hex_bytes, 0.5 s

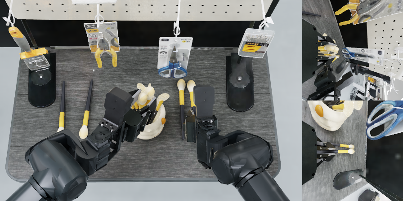R 123 1103 421, -5 76 64, 100 1 7, 12. L -16 962 409, 48 43 76, 86 -5 -51, 37. Camera 1143, 0 92 39, 100 0 0

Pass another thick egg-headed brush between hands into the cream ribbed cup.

7A176E5838A092D823FFF89A8147017F47F37F5A72
